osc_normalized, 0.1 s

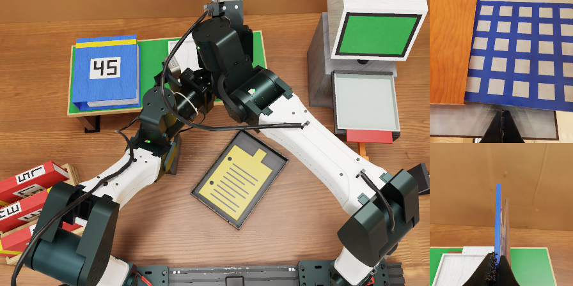R 472 8 332, 92 4 -38, 5 -100 2, 4. L 423 13 255, 74 -67 -3, 2 -2 100, 0. Camera 16 22 931, 34 1 -94, -3 -100 -2

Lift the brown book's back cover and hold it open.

[0.019, 0.009, -0.029, 0.002, 0.020, 0.004, 1.00, 0.000, 0.000, 0.000, 0.000, 0.000, 0.000, 0.99]
